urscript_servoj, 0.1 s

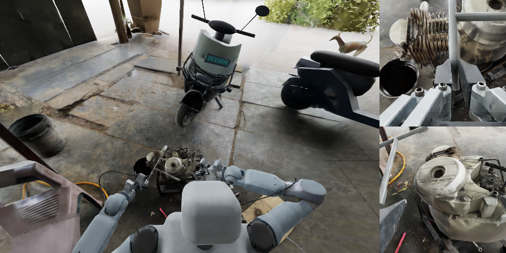R joints -154 -27 109 129 84 -17 8, 435 27 525, 47 75 -46, 85 -52 2, 101. L joints 138 -33 -93 -136 -62 27 12, 386 310 482, 77 -33 -55, -44 -90 -8, 10. Camera -104 64 1456, 70 -2 -71, -2 -100 1
servoj([-2.6948, -0.4772, 1.9012, 2.2488, 1.4595, -0.2910, 0.1405]) # right
rq_move(0) # right
servoj([2.4135, -0.5757, -1.6261, -2.3720, -1.0894, 0.4744, 0.2008]) # left
rq_move(230) # left

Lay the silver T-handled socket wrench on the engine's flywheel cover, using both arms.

servoj([-2.7417, -0.6389, 1.8981, 2.2661, 1.5176, -0.2584, 0.2550]) # right
rq_move(255) # left
